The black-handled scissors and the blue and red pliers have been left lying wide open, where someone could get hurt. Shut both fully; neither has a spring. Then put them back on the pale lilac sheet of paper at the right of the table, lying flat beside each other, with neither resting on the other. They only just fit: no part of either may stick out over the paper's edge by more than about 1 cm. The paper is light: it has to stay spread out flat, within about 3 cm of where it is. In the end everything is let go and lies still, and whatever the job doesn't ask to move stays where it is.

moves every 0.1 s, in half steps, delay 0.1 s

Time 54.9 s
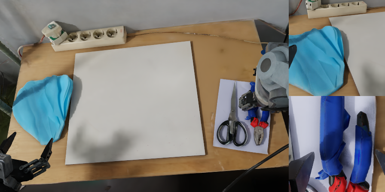C562 R546711345499598518599503488071e571585261 L402682323520525595598498480102e369657163

R503504494e493484509
R502502496
hold
hold
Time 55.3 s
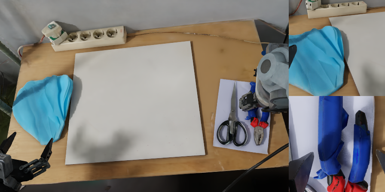C562 R547711344499598518599503488071e571583261 L402682323520525595598498480102e369657163

hold
hold
hold
hold
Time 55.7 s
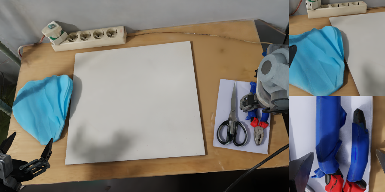C562 R547711344499598518599503488071e571583261 L402682323520525595598498480102e369657163

R498488500
R498476500
R500456500
R502446500e501460490
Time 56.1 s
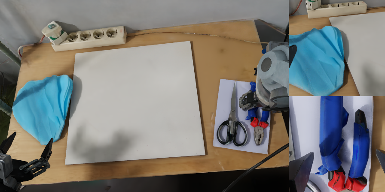C562 R547707343499599517599503488071e571580260 L402682323520525595598498480102e369657163

R485430507500500500519e494452495
R471422508500500500519
R461418511500500500514
R461418511
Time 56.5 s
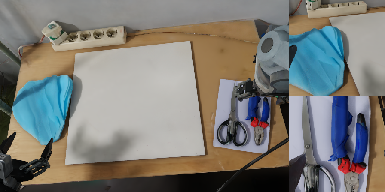C562 R542693344499599517599503487090e570572259 L402682323520525595598498480102e369657163

R459418513
R459418513
R459418513
R459416513
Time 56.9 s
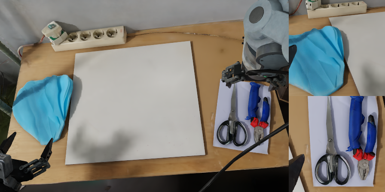C562 R534677346499599516599503487090e568565258 L402682323520525595598498480102e369657163

R477448510
R494482504
R504502498
R504502498
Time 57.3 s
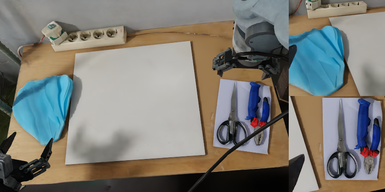C562 R531670348499599517599503488090e567561258 L402682323520525595598498480102e369657163

R504502498
R504502498
hold
hold
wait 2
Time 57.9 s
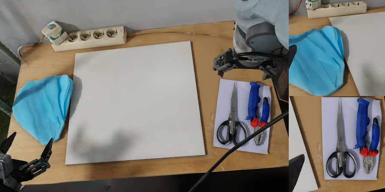C562 R531670348499599517599503488090e567561258 L402682323520525595598498480102e369657163

hold
hold
hold
hold
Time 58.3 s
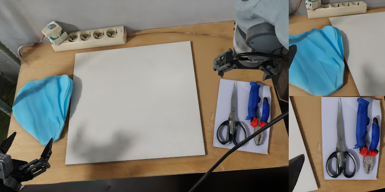C562 R531670348499599517599503488090e567561258 L402682323520525595598498480102e369657163

hold
hold
hold
hold
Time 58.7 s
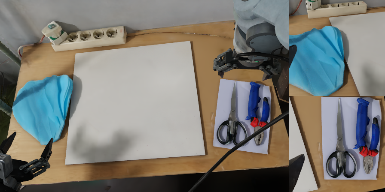C562 R531670348499599517599503488090e567561258 L402682323520525595598498480102e369657163

hold
hold
hold
hold
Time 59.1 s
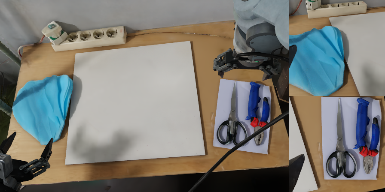C562 R531670348499599517599503488090e567561258 L402682323520525595598498480102e369657163

done
